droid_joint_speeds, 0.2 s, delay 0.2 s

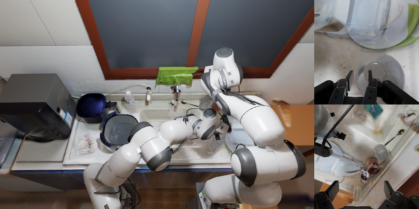R joints 9 -10 -6 -117 -16 113 -112, 539 -340 394, 13 -23 -96, 87 50 0, 88. L joints -58 42 -3 -93 -16 154 39, 376 -376 100, 4 -37 -93, -100 -9 0, 33. Camera -124 42 1277, 54 0 -84, -1 -100 0

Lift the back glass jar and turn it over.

[0.00, 0.00, 0.00, 0.00, 0.00, 0.00, 0.00, 0.00, 0.00, -0.14, 0.02, -0.02, 0.03, -0.12, -0.04, 0.64]
